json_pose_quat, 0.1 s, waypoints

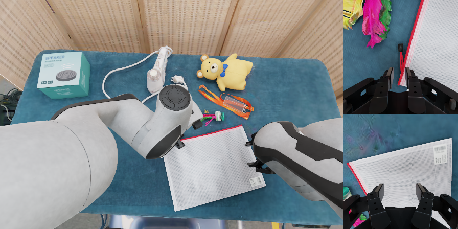R 411 -275 86, 3 26 -97, -100 -6 -5, 56. L 463 2 58, 0 1 -100, -85 -53 0, 22. Camera 280 -4 754, 36 2 -93, 6 -100 0
{"right": {"position": [0.411, -0.275, 0.086], "rotation": [0.107, -0.724, 0.677, 0.078], "gripper": 0.056}, "left": {"position": [0.463, 0.002, 0.058], "rotation": [0.003, -0.873, 0.487, 0.005], "gripper": 0.022}}

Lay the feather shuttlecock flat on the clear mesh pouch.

{"right": {"position": [0.485, -0.237, 0.075], "rotation": [0.051, -0.729, 0.682, 0.045]}, "left": {"position": [0.453, 0.046, 0.125], "rotation": [-0.001, -0.878, 0.479, 0.004]}}
